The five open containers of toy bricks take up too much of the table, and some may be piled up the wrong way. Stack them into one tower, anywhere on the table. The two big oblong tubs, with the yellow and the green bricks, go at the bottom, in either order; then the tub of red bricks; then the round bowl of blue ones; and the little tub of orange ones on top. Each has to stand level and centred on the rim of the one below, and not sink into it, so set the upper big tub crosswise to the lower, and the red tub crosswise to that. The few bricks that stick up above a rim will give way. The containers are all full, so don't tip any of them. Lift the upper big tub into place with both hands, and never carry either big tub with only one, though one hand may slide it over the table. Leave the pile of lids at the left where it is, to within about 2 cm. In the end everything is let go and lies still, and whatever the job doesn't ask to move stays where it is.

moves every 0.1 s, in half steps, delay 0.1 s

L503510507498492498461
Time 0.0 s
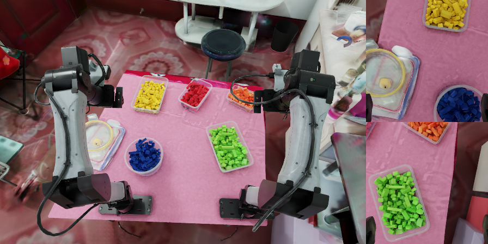C558 R570644356500589545600502496098 L436641365501588547600500498098

L507518515498486498461
L510538529495472497482
L515550538493460495500
L517560544490450492500
L515562546490442492500
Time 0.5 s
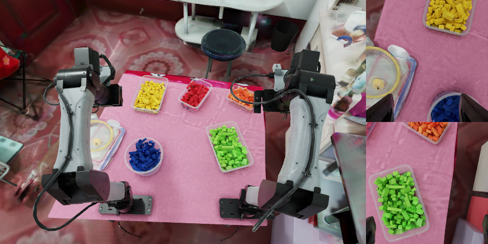C558 R570644356500589545600502496098 L439649370497590543599498510060

L513562546492438491500
L513562546494436491500
L513562546494436491500
L513562546494436491500
L515564548496436491500
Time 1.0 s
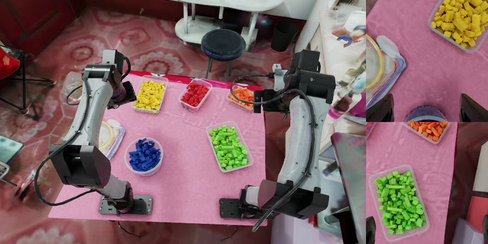C558 R570644356500589545600502496098 L442664382488594533588495546060

L516562550498436490500
L518560550498436490500
L518558552500438490500
L521550557504438491500
L522542563508438490500
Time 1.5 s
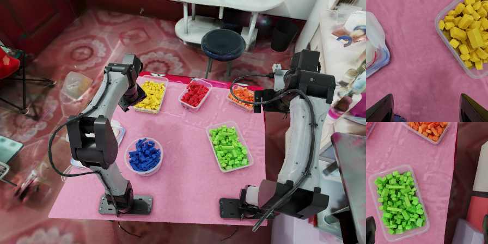C558 R570644356500589545600502496098 L444679389483596521569497572060

L525540565510438490500
L525542565510438490500
L522546561510440490500
L520550559510440490500
L514528542511456492500
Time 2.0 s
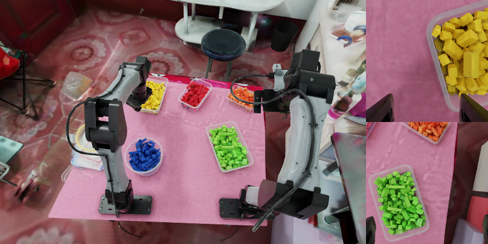C558 R570644356500589545600502496098 L447692398482597514539494592060

L511528535511460494500
L508524533511464494500
L510526529509470494500
L506528523506480497500
L506522521507488497500
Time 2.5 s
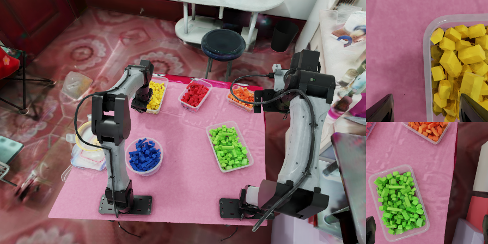C558 R570644356500589545600502496098 L446700402482598513520491598060

L503522518506494499500
L502526510
L500532500
L500528500
L500526500
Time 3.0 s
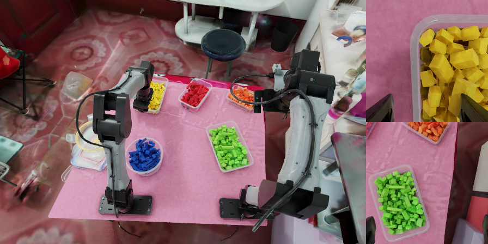C558 R570644356500589545600502496098 L447703404482597515519488597060

L500526502
L498530502
L498526500
L500520498
L500514500
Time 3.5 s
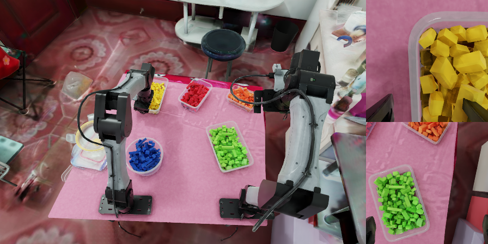C558 R570644356500589545600502496098 L447705404482597515519488598060

L500510500
L500510500
L500510500
L500510500
L500508500
L500504500
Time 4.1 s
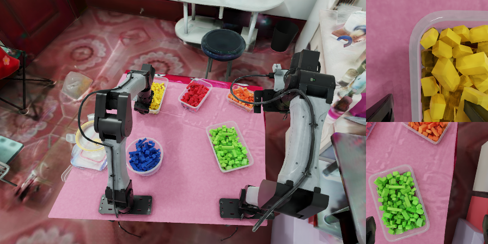C558 R570644356500589545600502496098 L447706404482597515518489598060

hold
hold
hold
L498500498500500500460
L498500498500500500460
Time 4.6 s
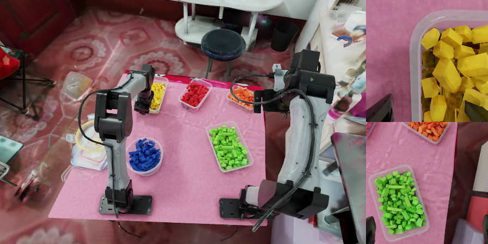C558 R570644356500589545600502496098 L447707404482597515517489598039

L500498498500500500461
L500496498500500500479
R484508511502498500462 L500496500500500500495
R466516523502496502462 L498496500
R448526534504496501482 L494496499500506500500
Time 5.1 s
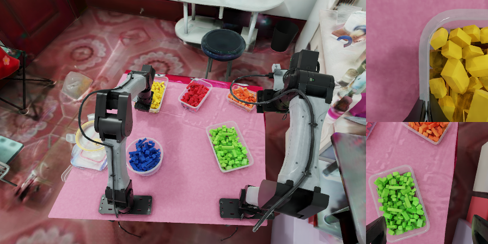C558 R568645358499589545600502498061 L447707404482597514517489598004

R440530538505498503500 L487496498502510500500
R438532538505500503500 L485498497500516500496
R440532538505502503500 L477498496500520500496
R440532540505502503500 L469500496500524500496
R441536542505502503500 L460500493500526500496
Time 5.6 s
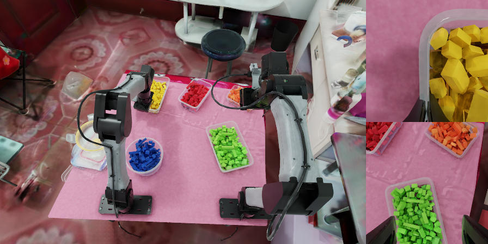C558 R554651367494586550600505505061 L446707404484597517526488596004

R457532533 L464500493498520500496
R457534533500502500500 L464500493496522503496
R450532538502502500500 L464500493498524502496
R439538544502500502500 L460500493498526502496
R457534533 L464500493498522502496
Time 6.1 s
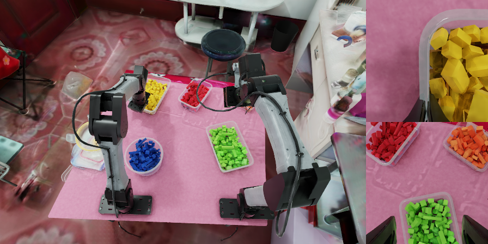C558 R541657375490584553599506508061 L442707405486597519539487591004

R457534533500502500500 L464500493496522503496
R450532538504500501500 L462500493496524503496
R437538543504498501500 L458500494498528502496
R455536531 L464500495498522500496
R455534531500500500500 L466500494498524500496
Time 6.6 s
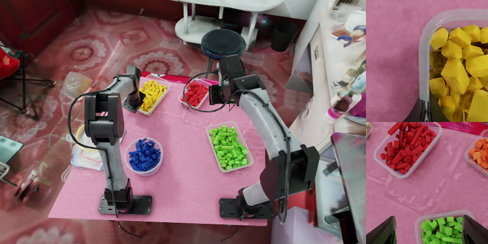C558 R530663383487583554599508511061 L437707405489597521551488585004

R450534538504500501500 L467500496498524502496
R437538545504498501500 L463500497498526502496
R453536531 L467500496500522500496
R453534533502498500500 L467500498500522500496
R447524541506498501500 L467500498498524500496
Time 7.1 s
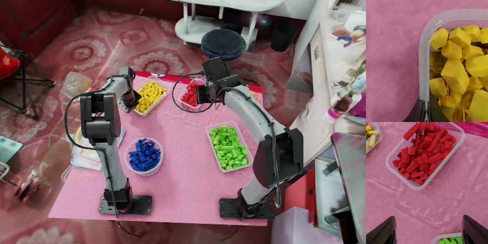C558 R520670390485582555599509514061 L433707406492597522563488577004

R436528547506496501500 L465500500498526502496
R448522538 L470500502500522500496
R447510545509500502500 L472500503500524500496
R441500552513498506500 L473500507500526500496
R430506558513498506500 L469500510500528500496
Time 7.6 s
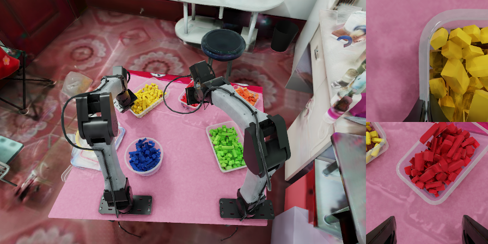C558 R509678397482581556598509518061 L429707406494597522573489568004

R445508545509498502500 L472500512502522500496
R445510545509498502500 L474498515502522500496
R439506552511498504500 L475500517502526500496
R428508559513496506500 L473498519502528498496
R441508544509498504500 L475498517502524500496
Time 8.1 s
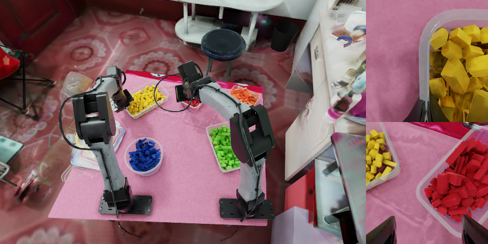C558 R497684405478578558597511522061 L426707406497597523581489557004

R443512543509498502500 L477498517502524500496
R436508551511498504500 L479498518500526500496
R427512557511496506500 L475498519500528500496
R443510543509498504500 L479498518502522498496
R443512543509498504500 L483500516502520498496
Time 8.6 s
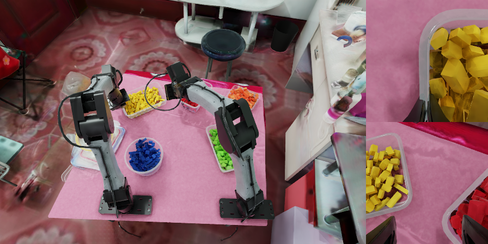C558 R485691413475577559596511526061 L422707408499597523588491546004

R436510549511498506500 L485500515502518498496
R425516555511496506500 L485500515502520498496
R440516540509496504500 L486500513502516498496
R448528538507496505500 L488500512502514498496
R455530539509498504500 L490500510502512498496
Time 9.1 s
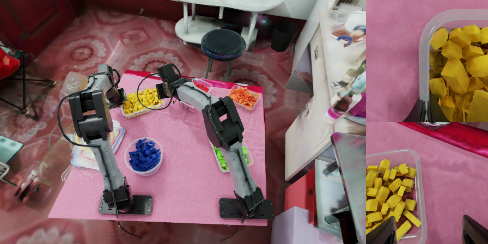C558 R475697420472574560595512529061 L421707409501597523592491538004

R455532539509496504500 L490500510502510498496
R464528525507496503500 L490500510502508498496
R471522520505498503500 L490500510502506498496
R475514519507498503500 L490500510
R476512521507498505500 L492500510
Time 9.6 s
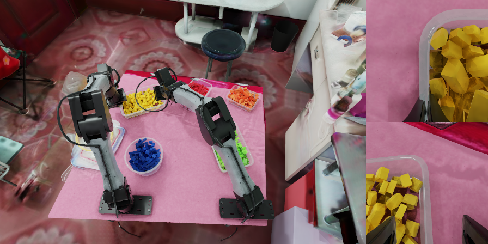C558 R471705425470573562595513530061 L421707410502597523593491534004

R477514517505498503500 L493500507
R478514514 L497500505
R480506512
R480502512505498503500
R480502514507498503500
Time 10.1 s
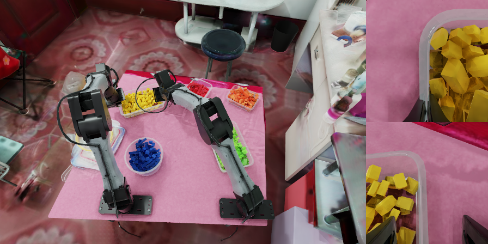C558 R470708426471573562595513530061 L420707410503597523594490533004

R478506514505498503500
R480506512
R481502510
R483498507
R485500505
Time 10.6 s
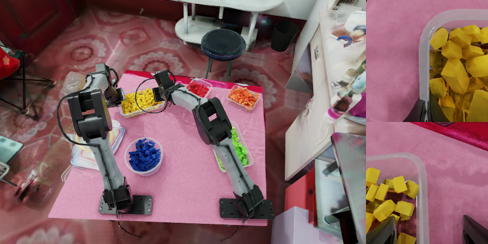C558 R469709427470572562594513530061 L420707410503597523594490533004

R485498505
R485500505
R487498505
R491498504
R494500503
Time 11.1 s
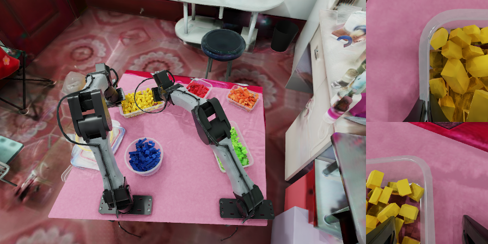C558 R467709428469572563594514531061 L420707410503597523594490533004

R498500502
hold
hold
R500500500502498500460
R500500500502498500460
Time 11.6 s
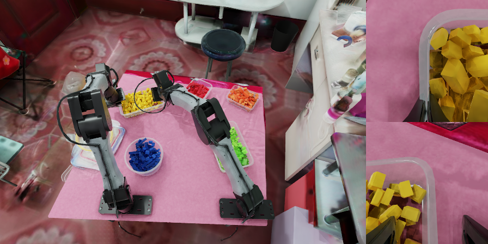C558 R467709428469571563594514531039 L420707410503597523594490533004

R502502498502496500461
R503504495502496498479
R502494491500496498494 L502486500
R502482489498494498494 L502474500
R502456489498494498494 L500448500
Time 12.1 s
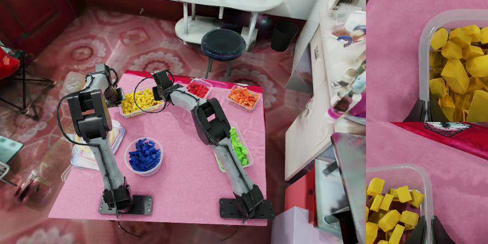C558 R467708429470570565595514529006 L420707410502597522594490534004

R504428491498494498495 L500422500
R501428496502492500495 L500424508506500501496
R499432504508492500495 L497434519513502502496
R499442504508492500495 L499446518515502501496
R498446502506490501495 L501450516512502500496
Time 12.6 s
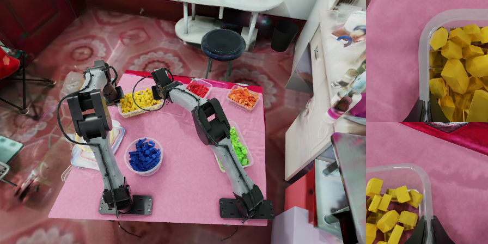C558 R467706427471573562595514528005 L420704408503598517593492534004

R500446502508492500495 L501452516512500500496
R498448502508490500495 L499452516515500501496
R496454501506490501495 L501458514512500500496
R494460499504490501495 L498462511511500502496
R491464498505490503495 L496464511511500502496
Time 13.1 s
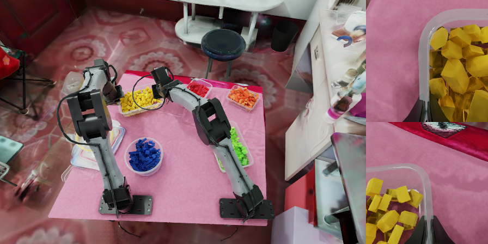C558 R468703428472572563595512528005 L420702409504598518594490534004

R489474498503490504495 L496470509509500502496
R489484496501490504495 L493480507507500503496
R489490494501490504495 L493484505507498503496
R489490494499490504495 L493484505505500503496
R488492492498490502495 L493486505505500503496
